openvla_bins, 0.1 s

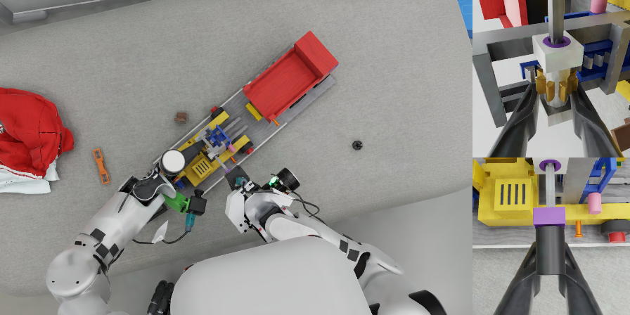R -5 36 927, -47 -48 74, 77 -64 7, 11. L -64 -18 930, 68 -58 44, -31 32 90, 21. Camera 1023, 1 -9 -100

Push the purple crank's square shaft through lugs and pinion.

128 127 128 128 128 128 0 128 128 128 128 128 128 0
